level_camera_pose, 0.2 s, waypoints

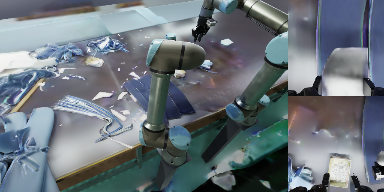R 385 493 1008, -3 100 8, -92 0 -38, 32. L 189 771 991, 0 100 0, -86 0 -52, 59. Camera 888, 0 74 68, 100 0 0
R596623502497600508408500462032 L547693498500600500414500448059

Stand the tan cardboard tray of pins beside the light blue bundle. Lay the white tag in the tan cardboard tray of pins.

R603606495496599510409500459032 L561694511500600499410499457019
